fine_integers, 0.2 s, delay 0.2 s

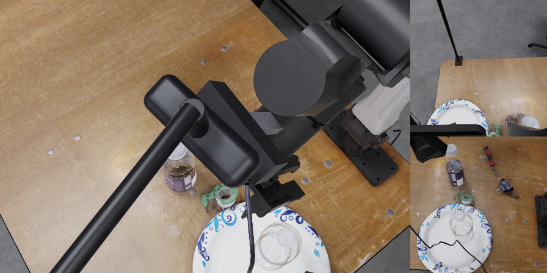R 346 -5 340, 74 -2 -67, -2 -100 0, 74. Camera 456 94 821, -23 -33 -92, -81 58 0
34629,-512,34027,28560,-323,12747,7400

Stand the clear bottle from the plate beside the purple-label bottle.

32210,1580,31386,28714,-895,11956,5744
